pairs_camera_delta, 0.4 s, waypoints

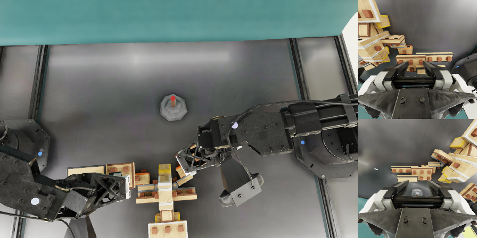R 67 87 576, 0 30 95, -87 47 -15, 60. L -175 158 558, 7 16 99, -100 8 6, 45. Camera 704, 1 -29 -96

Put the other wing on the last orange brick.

R: position x=+0 y=+0 z=+0 grip=+1 | L: position x=-3 y=+8 z=+40 rotation rx=+0.2 ry=+0.7 rz=-0.6 grip=-45
